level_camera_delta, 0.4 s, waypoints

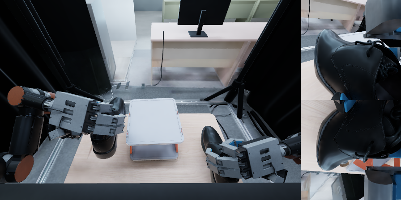R 300 551 199, -21 77 61, 92 37 -14, 30, tips -99 -52 144, -124 -147 145, -92 -156 141, -23 -92 54. L -186 422 282, 24 76 60, 93 -35 7, 29, tips -101 54 142, -120 149 144, -89 159 142, -22 96 45. Base. Head 0 46. Camera 675, -1 72 70, 100 1 0

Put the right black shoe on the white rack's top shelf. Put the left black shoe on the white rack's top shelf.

R446414547500493499470t500500500i500499500m500499500r500500500 L591481536502497501471t500500500m500500500r500500501 B500500497 E500500
